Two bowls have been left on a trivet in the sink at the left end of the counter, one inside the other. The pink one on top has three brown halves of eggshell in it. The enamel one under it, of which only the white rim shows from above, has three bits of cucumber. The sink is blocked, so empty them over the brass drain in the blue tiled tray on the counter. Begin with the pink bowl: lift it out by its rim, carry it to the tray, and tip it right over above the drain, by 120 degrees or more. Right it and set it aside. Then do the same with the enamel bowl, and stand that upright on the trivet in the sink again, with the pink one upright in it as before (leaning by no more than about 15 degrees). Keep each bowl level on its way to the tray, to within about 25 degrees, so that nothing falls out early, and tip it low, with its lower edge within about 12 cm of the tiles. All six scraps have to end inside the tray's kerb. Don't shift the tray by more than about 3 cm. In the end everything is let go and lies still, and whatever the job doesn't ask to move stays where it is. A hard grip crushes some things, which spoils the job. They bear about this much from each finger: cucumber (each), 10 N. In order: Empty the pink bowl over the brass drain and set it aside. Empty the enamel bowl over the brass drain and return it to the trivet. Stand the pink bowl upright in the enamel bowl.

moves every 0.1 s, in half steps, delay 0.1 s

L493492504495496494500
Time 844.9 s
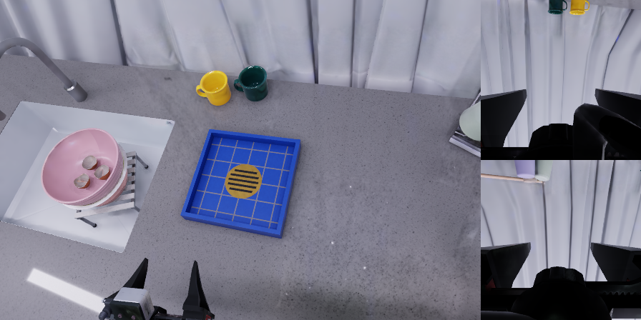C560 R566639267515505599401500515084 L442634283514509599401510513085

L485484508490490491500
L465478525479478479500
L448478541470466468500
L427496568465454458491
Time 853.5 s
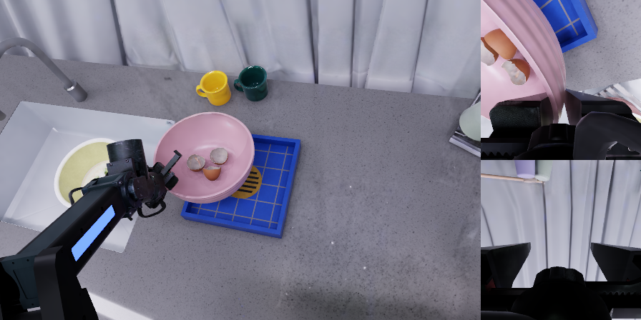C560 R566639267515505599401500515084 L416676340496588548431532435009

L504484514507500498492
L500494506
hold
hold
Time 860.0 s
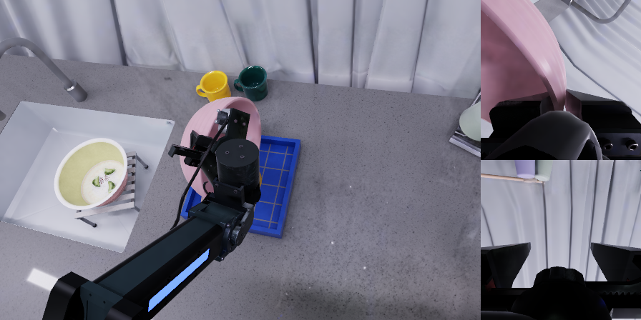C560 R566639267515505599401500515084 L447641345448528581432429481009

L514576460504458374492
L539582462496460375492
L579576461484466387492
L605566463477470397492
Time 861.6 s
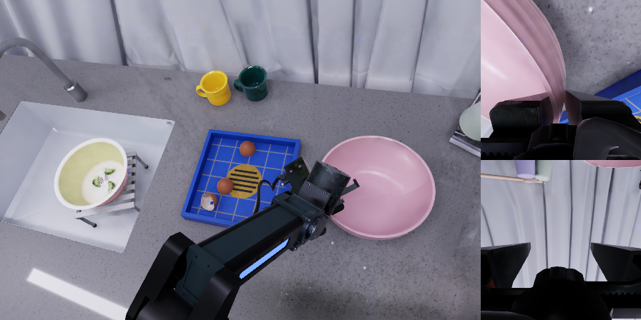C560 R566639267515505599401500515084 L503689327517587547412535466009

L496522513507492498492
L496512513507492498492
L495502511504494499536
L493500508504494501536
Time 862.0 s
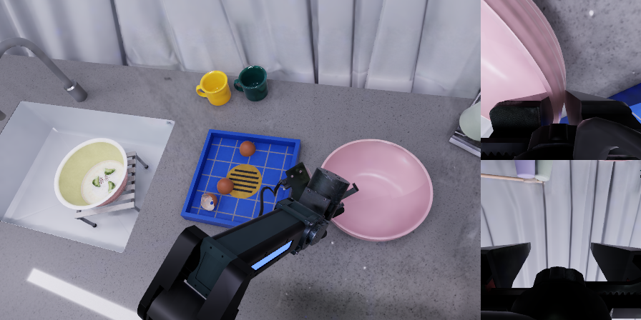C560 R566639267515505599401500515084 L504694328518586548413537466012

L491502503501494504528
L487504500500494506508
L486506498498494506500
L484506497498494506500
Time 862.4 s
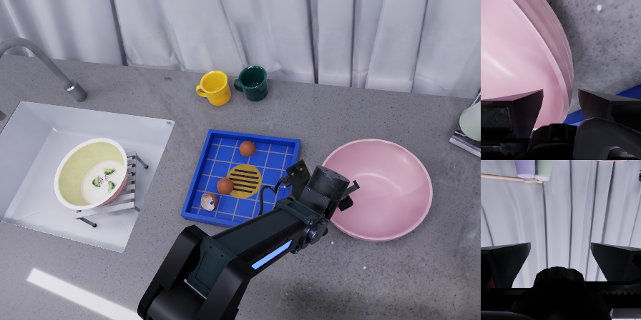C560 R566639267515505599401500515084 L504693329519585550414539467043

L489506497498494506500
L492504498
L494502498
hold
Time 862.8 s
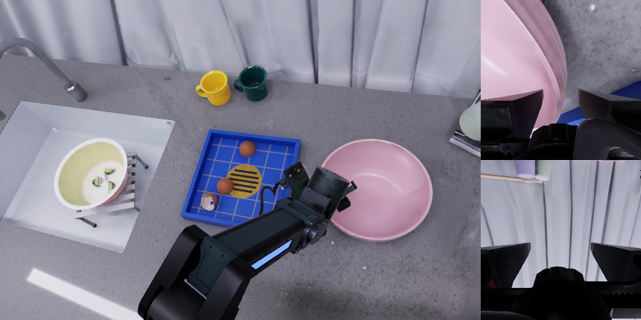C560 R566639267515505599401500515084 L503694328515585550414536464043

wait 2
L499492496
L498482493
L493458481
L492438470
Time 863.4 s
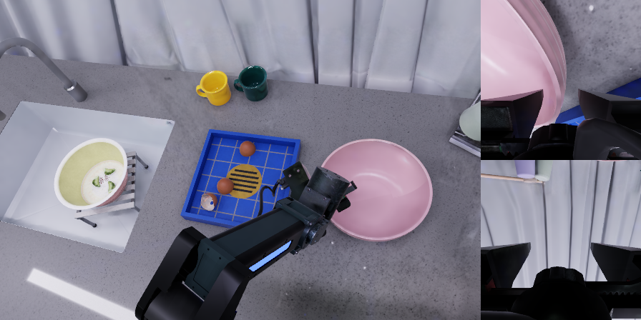C560 R566639267515505599401500515084 L502692327515586550414536464043

L469420464500498500500
L449412462500496500500
L398442484500486500500
L361476504502476499500
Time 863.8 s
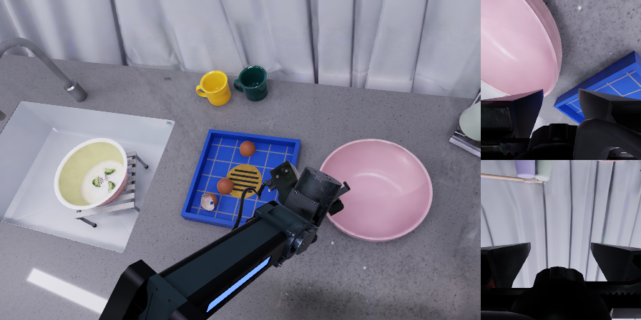C560 R566639267515505599401500515084 L495676321515585551415537462043

L342502517502464499500
L353502525505460497500
L356500528507452496500
L350500528507444496500
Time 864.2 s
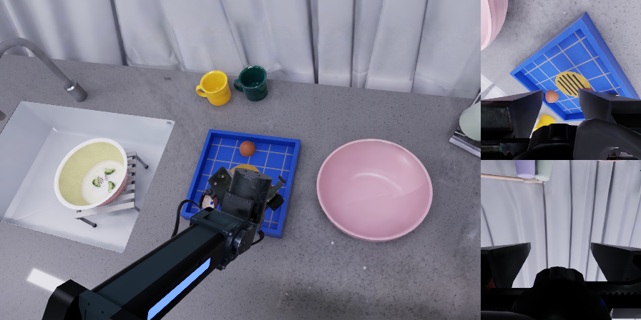C560 R566639267515505599401500515084 L465676324502584554427538443043

L346504525509438497500
L346506525509434497500
L346512525509432497500
L346516525509430497500
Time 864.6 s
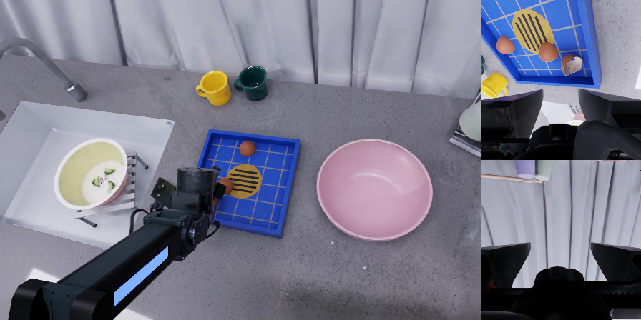C560 R566639267515505599401500515084 L434678328481582554456542420043

L348518525510432495500
L349522524509434497500
L348528521509438497500
L350532520507442498500
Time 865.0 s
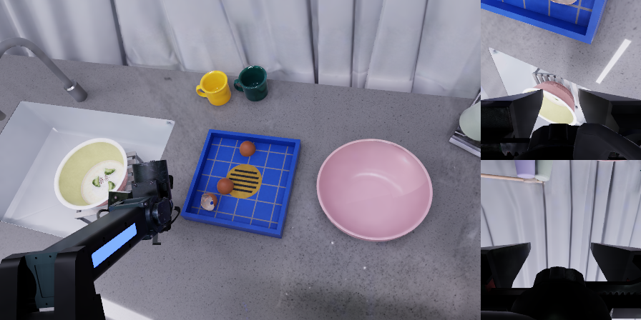C560 R566639267515505599401500515084 L403682331460580544495546412043

L350536520505450497500
L352540518505458497500
L364544514502470499500
L377546513501478498500
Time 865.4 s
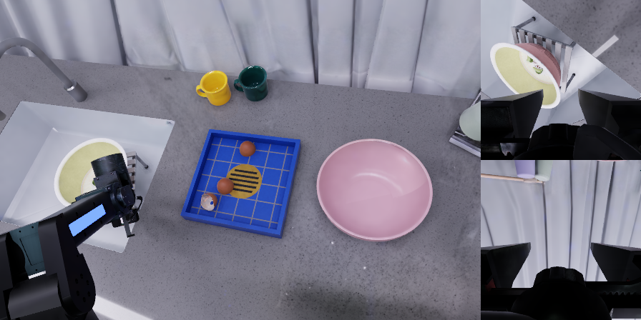C560 R566639267515505599401500515084 L374690335449579533523550416043

L405542511501490498500
L426538509
L453528509
L472516508
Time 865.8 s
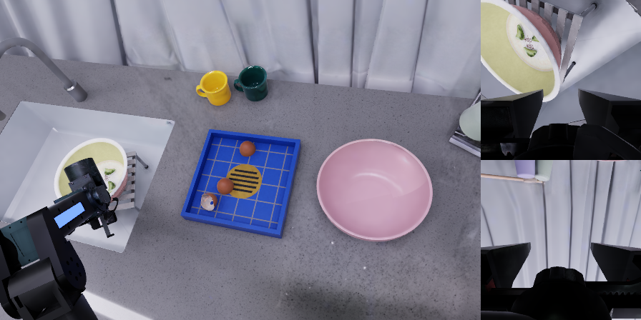C560 R566639267515505599401500515084 L355698336447579529530550419043

L489508507
L496504505
hold
hold
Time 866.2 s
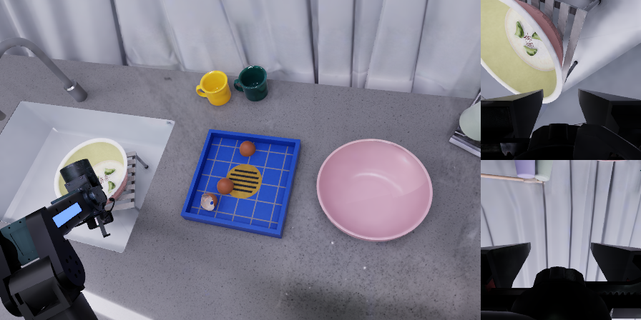C560 R566639267515505599401500515084 L353699337447579529530550419043

hold
L490514505
L483528509
L468550516
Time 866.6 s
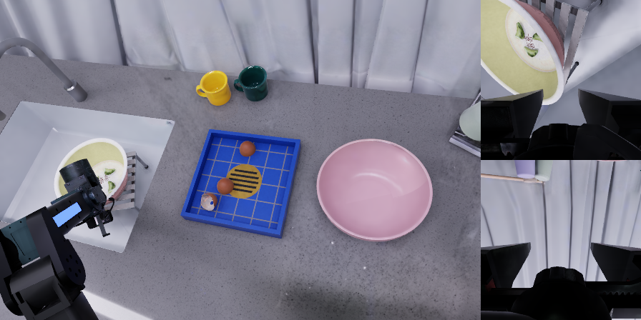C560 R566639267515505599401500515084 L352701338447580530529550418043

L460564521
L460562521
L466556517
L478536512498500499487
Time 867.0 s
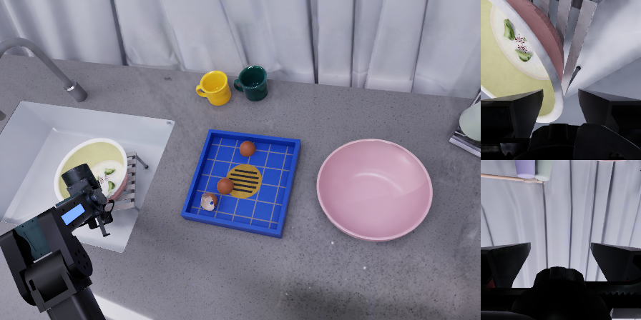C560 R566639267515505599401500515084 L344712341447580530529550419043

L486526506498500499487
L495512503498500499492
L498506499
hold
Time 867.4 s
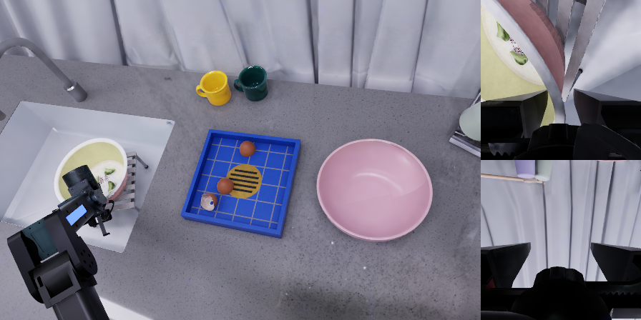C560 R566639267515505599401500515084 L342716343447580530530550418031

hold
hold
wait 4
L500500500500500500469
L500500500500500500469
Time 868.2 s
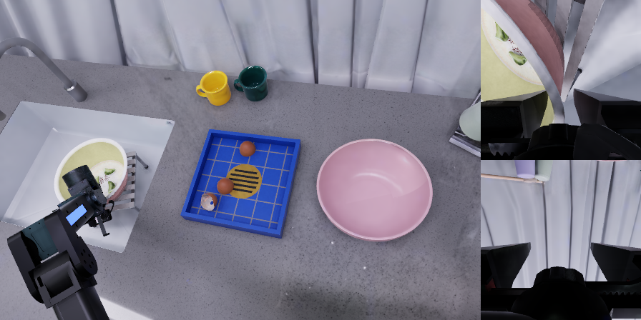C560 R566639267515505599401500515084 L342716343447580529530549418025

L500500500500500500482
L501502498500500500495
L501502498500500500495
L501502498500500500495
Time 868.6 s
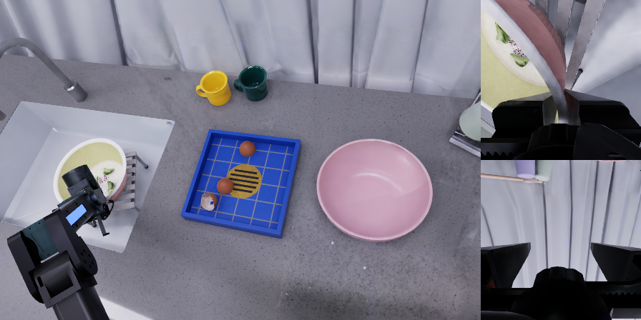C560 R566639267515505599401500515084 L342716343447580529529549418006

L500492500
L500482500
L497456503
L493430510
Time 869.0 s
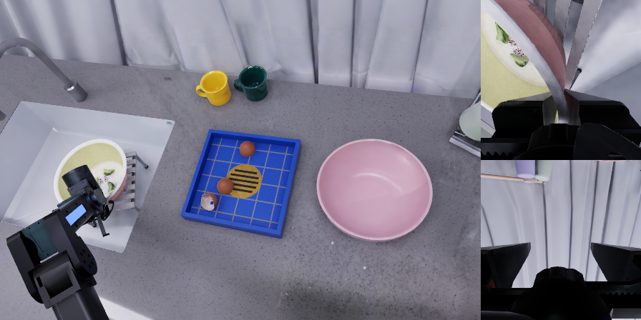C560 R566639267515505599401500515084 L342716342448581528529548417006

L495390511506502502495
L494356513511502505495
L506326516516504509495
L517314513519506512495
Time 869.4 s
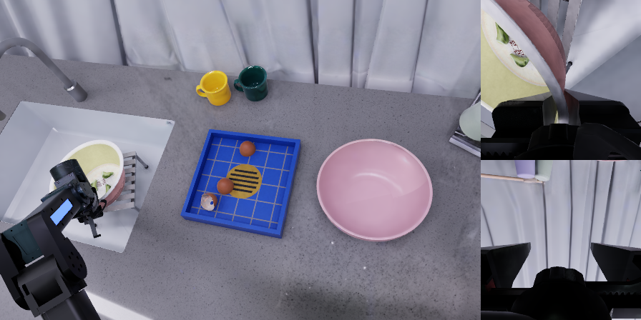C560 R566639267515505599401500515084 L345703338452585524530541414006

L550330509516516509495
L573348507513526506495
L605386513513544504495
L626412519513558504495
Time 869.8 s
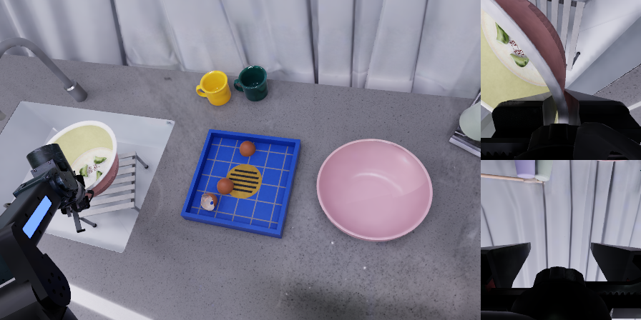C560 R566639267515505599401500515084 L356678335454584531520543412006

L635442530515570505495
L635458538518576503495
L636462547520576504495
L639458550522574502495
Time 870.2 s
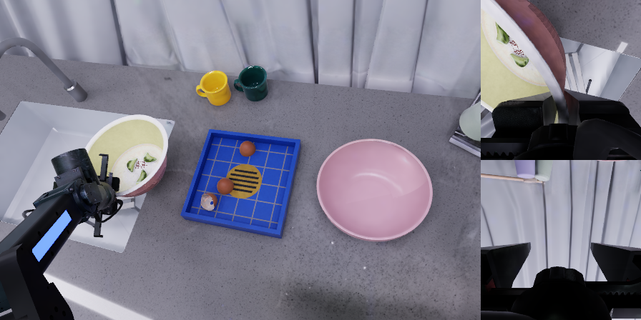C560 R566639267515505599401500515084 L384675335474585545482541411006

L635454551523564501495
L632454548523556499495
L607456540521540500495
L589456537520528498495
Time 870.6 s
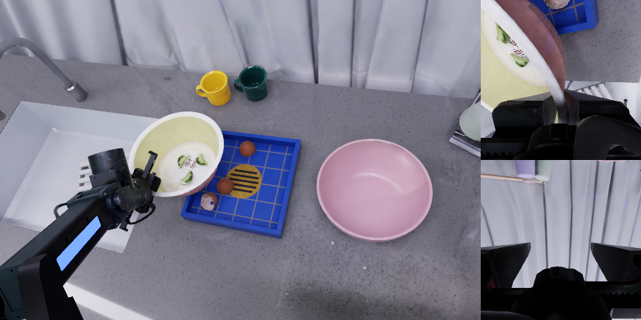C560 R566639267515505599401500515084 L409675338493585552451543424006

L561456535520516498495
L540456533520510498495
L521458534520506498495
L511458533520502498495
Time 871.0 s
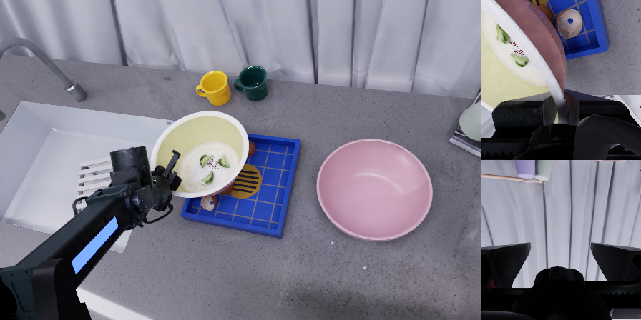C560 R566639267515505599401500515084 L419675338498585553444543429006

L509458534520502498495
L509458534520502498495
L511456534520502496495
L511456534520502496495
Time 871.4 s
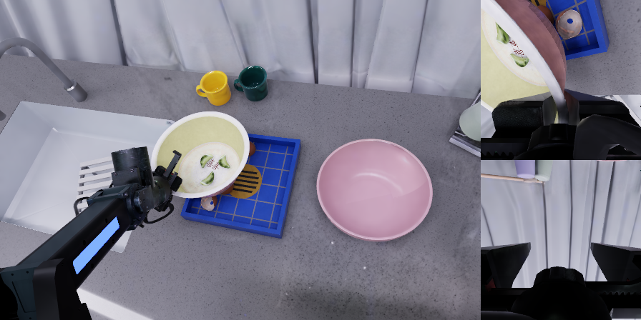C560 R566639267515505599401500515084 L419675338497585553444543429006

L508464530516502494495
L507480519509502497495
L504490507
L501494504
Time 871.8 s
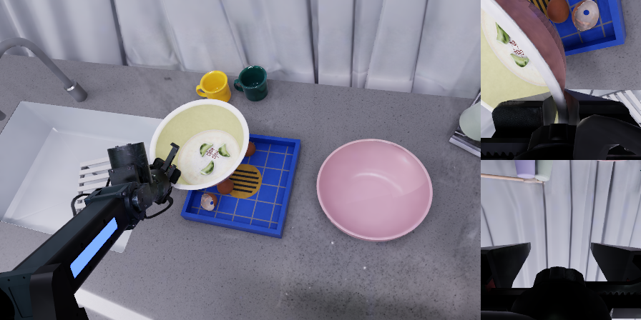C560 R566639267515505599401500515084 L420670342499581559444548433006

L501494504
L501496502
hold
hold
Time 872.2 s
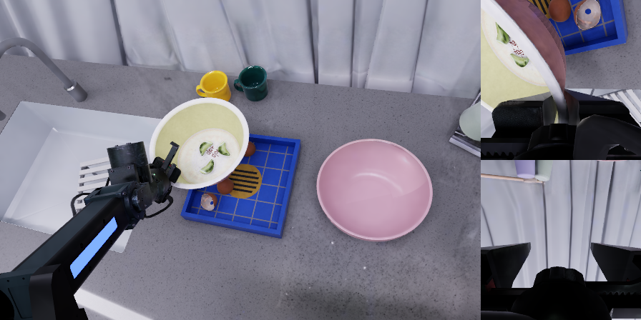C560 R566639267515505599401500515084 L420670342499580560444549433006

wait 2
L496500501502502509495
L493500504503502518495
L486496506509506534495
L477494506511508547495
L466478511514510558495
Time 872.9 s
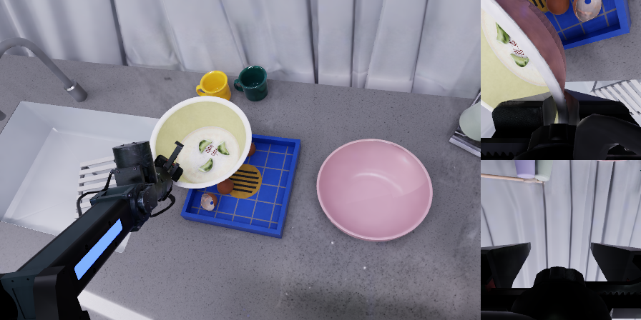C560 R566639267515505599401500515084 L420669343492577563436544437006

L459462517518510566495
L453442524520512571495
L452430527520514573495
L460426521516512574495
